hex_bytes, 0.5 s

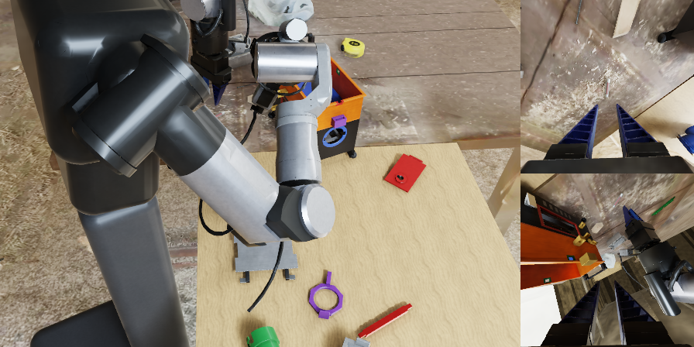R 29 632 959, -11 57 82, -91 -39 15, 28. L -125 826 1053, 0 100 0, 72 0 -70, 36. Camera 895, 0 73 69, 100 0 0

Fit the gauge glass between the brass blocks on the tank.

800800800800800800B9480F80C99B80E7EB967A5D
